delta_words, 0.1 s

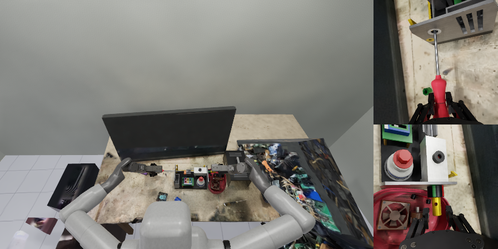R 205 1036 560, -52 78 35, -1 -41 91, 30. L -192 1069 580, 53 78 34, -2 40 -91, 20. Camera 1149, 1 72 70, 100 -1 0

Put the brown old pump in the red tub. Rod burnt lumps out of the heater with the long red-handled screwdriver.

R right 6 up 7 near 9 tipnear 1 tipright 2 close 1 L left 16 away 1 tipaway 0 close 20
